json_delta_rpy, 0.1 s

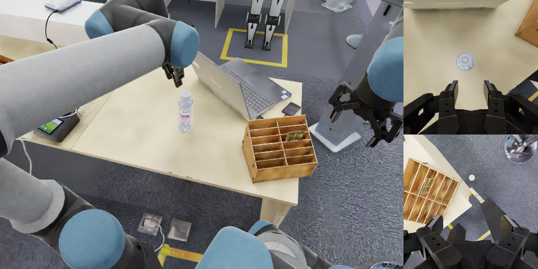R 330 -256 305, 1 -2 -100, -67 -75 0, 85. L 467 212 271, 15 -13 -98, -66 -75 0, 39. Camera -120 -5 753, 62 14 -77, 22 -98 0

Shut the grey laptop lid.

{"left": {"position": {"x": 20.6, "y": -11.0, "z": -13.7}, "rotation": {"roll": -1.4, "pitch": -1.8, "yaw": 0.1}, "grip": 0.07}}
